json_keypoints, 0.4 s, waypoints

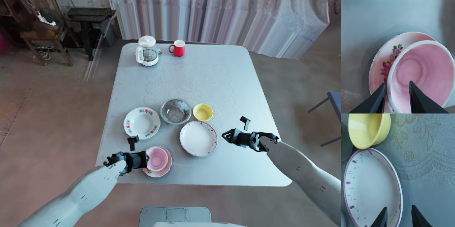R 492 -229 76, 43 49 -76, -7 -82 -57, 28. L 372 168 74, 35 -34 -87, 4 -93 37, 29. Base. Head 0 60. Camera 163 62 866, 50 -1 -87, 1 -100 2
{"right": {"points": [439.9, -288.5, 166.8, 493.5, -209.7, 90.0, 490.0, -249.2, 62.3]}, "left": {"points": [331.0, 208.8, 178.9, 373.3, 145.5, 83.0, 371.6, 190.5, 64.9]}, "base": [0.0, 0.0, 0.000], "head": [0.000, 1.053]}

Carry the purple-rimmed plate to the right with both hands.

{"right": {"points": [439.7, -288.5, 166.7, 493.6, -209.0, 90.5, 489.9, -249.7, 61.8]}, "left": {"points": [376.0, 189.4, 209.9, 419.1, 119.0, 119.3, 419.2, 164.6, 97.9]}, "base": [-0.2, 0.0, 0.000]}
